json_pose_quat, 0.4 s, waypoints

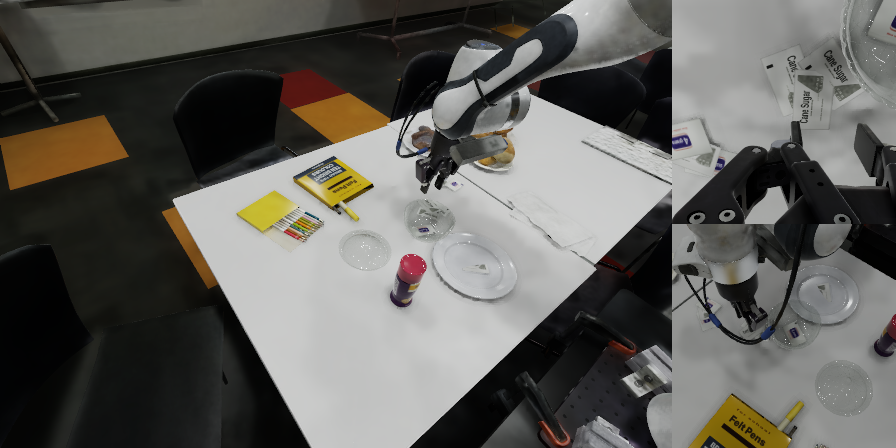R 629 -112 64, 1 2 -100, 18 98 2, 45. Camera 249 528 618, 53 -45 -72, -59 -80 7
{"arm": {"position": [0.629, -0.112, 0.064], "rotation": [0.002, 0.092, 0.996, 0.011], "gripper": 0.045}}

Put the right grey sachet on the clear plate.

{"arm": {"position": [0.644, -0.119, 0.011], "rotation": [0.002, 0.099, 0.995, -0.002], "gripper": 0.044}}
